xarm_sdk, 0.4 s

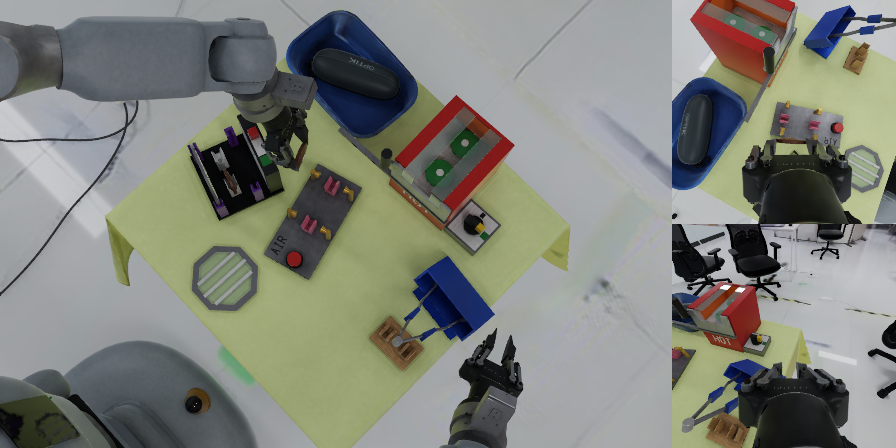R 619 -336 192, 70 25 -67, 34 -94 -1, 22. L 601 105 166, 7 -29 -95, -88 -48 9, 49. Camera 361 -228 1448, 15 16 -98, 72 -69 0
right.set_servo_cartesian([619.4, -336.2, 191.5, -179.5, -48.3, 19.3])
right.set_gripper_position(182)
left.set_servo_cartesian([601.1, 104.6, 165.5, 174.9, -16.6, -60.0])
left.set_gripper_position(411)

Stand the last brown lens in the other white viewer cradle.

right.set_servo_cartesian([619.6, -336.2, 191.6, -179.5, -48.2, 19.2])
right.set_gripper_position(187)
left.set_servo_cartesian([568.7, 151.4, 191.6, 168.7, -16.9, -46.1])
left.set_gripper_position(324)
